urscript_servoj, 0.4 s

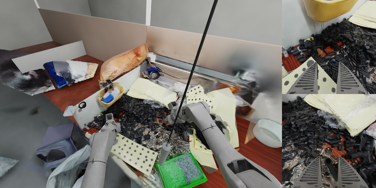R joints -41 -14 -14 -95 4 -70 13, 589 -173 101, 48 17 -86, 33 -94 0, 52. L joints 60 -10 0 -102 -4 48 19, 550 228 80, 64 17 -75, 26 -97 1, 64. Base. Camera 61 27 826, 75 -1 -66, 0 -100 1
servoj([-0.7088, -0.2488, -0.2376, -1.6659, 0.0733, -1.2172, 0.2348]) # right
rq_move(144) # right
servoj([1.0543, -0.1815, -0.0003, -1.7812, -0.0777, 0.8368, 0.3380]) # left
rq_move(118) # left
set_base([0.000, 0.000, 0.0000])

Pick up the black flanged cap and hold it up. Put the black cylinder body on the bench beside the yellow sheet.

servoj([-0.6493, -0.2417, -0.2617, -1.5744, 0.0733, -1.1944, 0.2434]) # right
rq_move(148) # right
servoj([1.0262, -0.1581, 0.0095, -1.7319, -0.1086, 0.8101, 0.3631]) # left
rq_move(122) # left
